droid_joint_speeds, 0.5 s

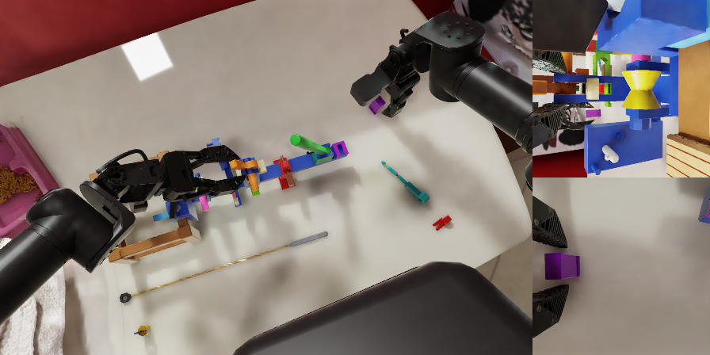R joints -44 -40 60 -53 29 -5 63, 470 -375 29, 0 0 -100, 97 26 0, 44. L joints -56 48 -93 -88 -139 7 36, 387 7 170, -2 -86 -51, 100 -3 0, 34. Camera 168 29 942, 23 -8 -97, -33 -94 0

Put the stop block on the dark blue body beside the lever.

[0.00, -0.01, -0.01, -0.02, 0.00, 0.01, 0.00, 1.00, 0.00, 0.00, 0.00, 0.00, 0.00, 0.00, 0.00, 1.00]
